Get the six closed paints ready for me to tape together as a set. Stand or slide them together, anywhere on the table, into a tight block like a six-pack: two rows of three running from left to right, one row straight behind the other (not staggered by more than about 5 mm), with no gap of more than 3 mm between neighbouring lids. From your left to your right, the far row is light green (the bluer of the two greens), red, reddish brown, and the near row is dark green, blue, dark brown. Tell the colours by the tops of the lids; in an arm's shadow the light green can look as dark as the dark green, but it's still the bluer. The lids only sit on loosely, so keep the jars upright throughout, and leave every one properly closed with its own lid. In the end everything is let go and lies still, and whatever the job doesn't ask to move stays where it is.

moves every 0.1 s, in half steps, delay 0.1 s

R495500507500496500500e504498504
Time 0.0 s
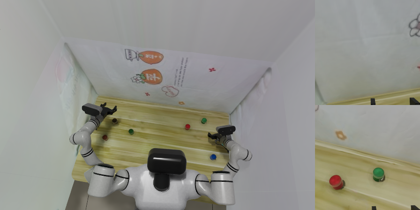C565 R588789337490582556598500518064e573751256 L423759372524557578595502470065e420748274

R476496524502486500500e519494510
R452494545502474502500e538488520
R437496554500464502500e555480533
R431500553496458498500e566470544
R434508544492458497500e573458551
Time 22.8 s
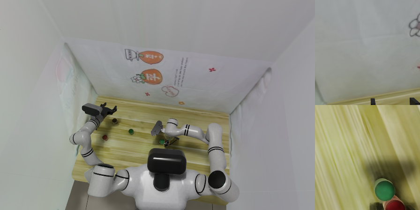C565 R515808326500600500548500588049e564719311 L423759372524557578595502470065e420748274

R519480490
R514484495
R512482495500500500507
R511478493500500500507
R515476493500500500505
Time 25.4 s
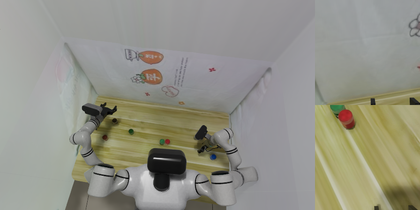C565 R574803313489599503562504578056e598737264 L423759372524557578595502470065e420748274

R615502419495512484500e506500415
R593500425495512486500e502496432
R569498441495508490500e499496450
R541498462495504494500e499496472
R517500486e501498488
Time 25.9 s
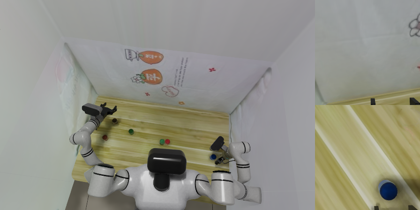C565 R595803297499600500569501573056e599737248 L423759372524557578595502470065e420748274

R504500498
hold
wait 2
R495506507
R485512511
R475516516
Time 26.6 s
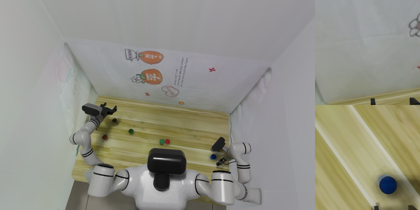C565 R595804297500600499569500573056e599737248 L423759372524557578595502470065e420748274

R476518518
R478516518
R479514516
R481516516502500500494
R481518516502500500494
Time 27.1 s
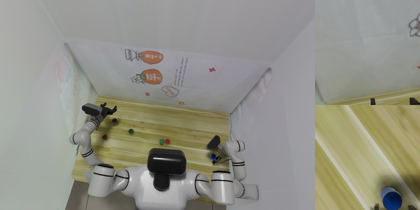C565 R590808301500600500569500573055e596740251 L423759372524557578595502470065e420748274

R479520516500500502493
R483516514
R491506507500500500488
R496502502500500500488
R496500502500500500488
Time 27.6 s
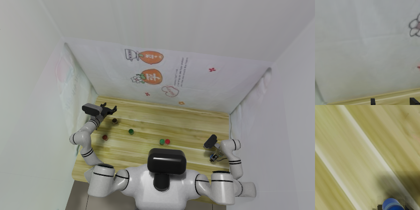C565 R588811303500600500569500572039e594741252 L423759372524557578595502470065e420748274

R496500502500500500488
R496500502500500500488
R498500500500500500488
R498500500500500500494e506494499
R496500500500500500494
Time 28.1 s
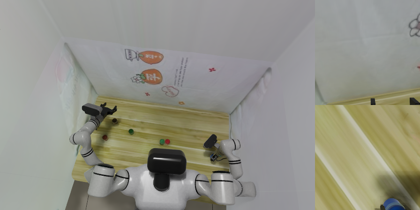C565 R588811303500600500569500572035e594741253 L423759372524557578595502470065e420748274

R488498503500502502494
R476494504500506502504
R468494505500508502500
R467498507500508500500
R467500507500510500500
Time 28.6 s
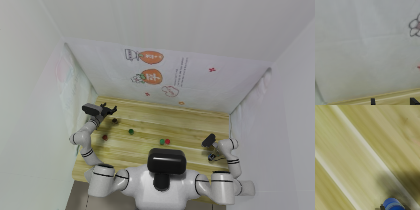C565 R583810303500600499574500567035e593742254 L423759372524557578595502470065e420748274

R467500507502510500500
R466500505502508500500
R466500505500508502500
R469500507500508502500e493504515
R469500507500508500500e493502515
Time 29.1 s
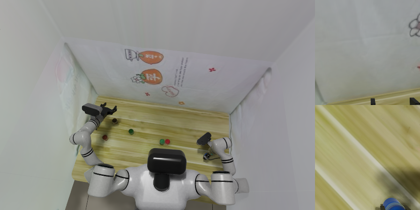C565 R576811304500600500580500560035e588745257 L423759372524557578595502470065e420748274

R469500507500508500500
R469500507500510502500
R467498507500510502500
R467498507500508500500
R465500507502508500500e495500515
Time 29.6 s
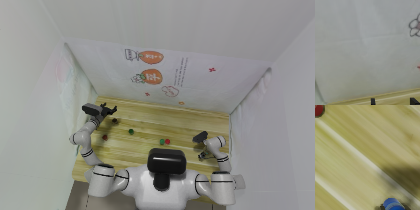C565 R569811305500600499585500552035e585746260 L423759372524557578595502470065e420748274

R466500505502508500500e501498514
R473498507500506500500
R473498507500508500500
R466500505500510502500
R466500505500510502500e498498518
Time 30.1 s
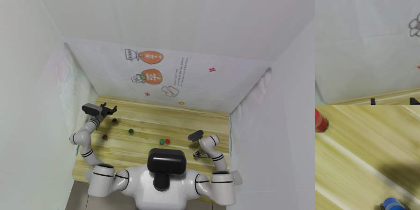C565 R561810307500600500590500543035e583747264 L423759372524557578595502470065e420748274

R466500505500510500500e504494522
R473500507500506500500
R473500507500506500500
R468500505500510500500
R466500505500510500500e500494522
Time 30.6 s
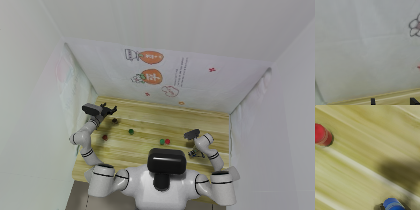C565 R554811308500600500594500534035e580747268 L423759372524557578595502470065e420748274

R468500505500508502500e506490526
R475498508500506500500
R472500505500510500500
R464500503500508500500
R468500503500508500500e501490528
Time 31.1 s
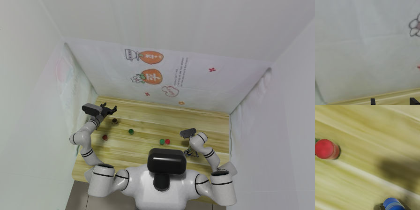C565 R547811309500600500597500525035e578747272 L423759372524557578595502470065e420748274

R468498505500508500500e507486531
R477498508500508500500
R471500507500508500500
R466500505500508500500
R466500503500510500500e497488528
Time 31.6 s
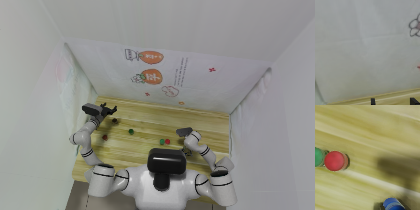C565 R540811310500600500599500517035e576746277 L423759372524557578595502470065e420748274

R468500503500510502500e503484534
R475498508502506500500
R474500506500508500500
R466500503500508500500
R468498505500510500500e491486531
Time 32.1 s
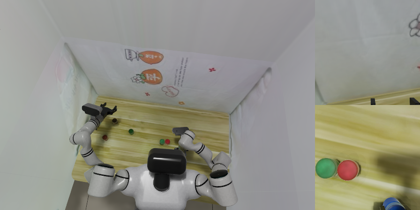C565 R532811311500600500600500506035e572744283 L423759372524557578595502470065e420748274

R466498505500508500500e497480536
R473498509500508500500
R470500505500508500500
R468500503500508502500
R468498505500506502500e491484529
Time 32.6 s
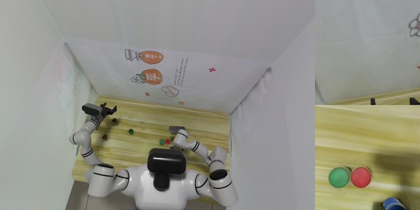C565 R525811312500600500600500498035e568742289 L423759372524557578595502470065e420748274

R469498507e491478537
R473498509502500498500
R471500507502504498500
R466500503
R471500507e489478529
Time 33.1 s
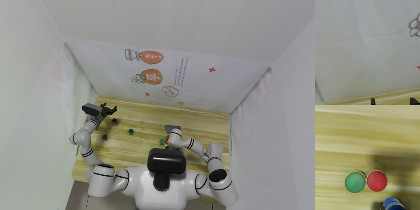C565 R518811314501600500600499494035e564740293 L423759372524557578595502470065e420748274

R471500513e491470537
R480500522
R482500526
R486500517
R487500509e500478522
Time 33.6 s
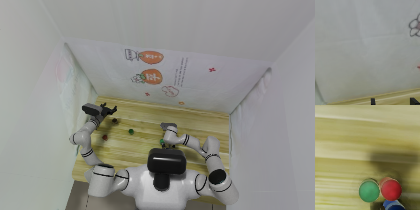C565 R513811318501600501600499494035e561735299 L423759372524557578595502470065e420748274

R489500507e502474524
R497498510
R499500506
hold
Re505490508
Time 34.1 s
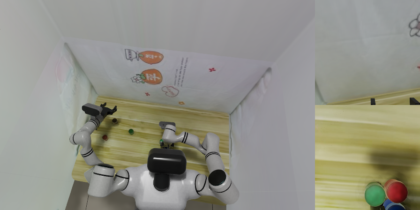C565 R511811319500600500600500494035e560732302 L423759372524557578595502470065e420748274

R498500500500500500515e505492508
R500498502500500500515
R500500500500500500511
hold
hold
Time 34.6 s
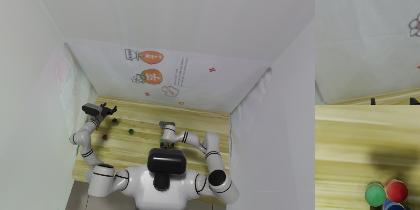C565 R511811319500600500600500494049e560731303 L423759372524557578595502470065e420748274

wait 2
R499492492
R498482482
R500480478
R500480478e509486511
R502482478e509482513
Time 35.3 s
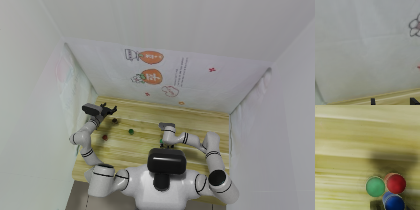C565 R511807315500600500600500493049e561731304 L423759372524557578595502470065e420748274

R501484488
R501484488500500500507
R500478484500500500507
R498476484500500500505
R499476486e501480514
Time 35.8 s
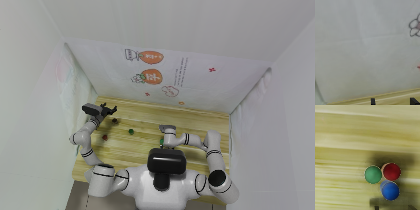C565 R511803311500600500600500493056e562728305 L423759372524557578595502470065e420748274

R499478486e502478516
R500488496
hold
hold
hold
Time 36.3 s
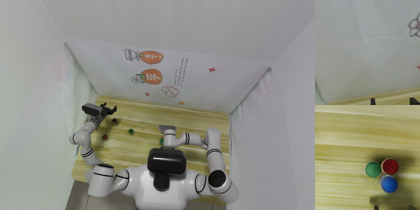C565 R510800310500600500600500493056e565726306 L423759372524557578595502470065e420748274

R513498505498502502500e516500498
R544490516496506504500e552500493
R585482528497514506500e594498479
R627478530499520506500e629492462
R659476519500520502500e645484438
R675476501502518496500e639474421
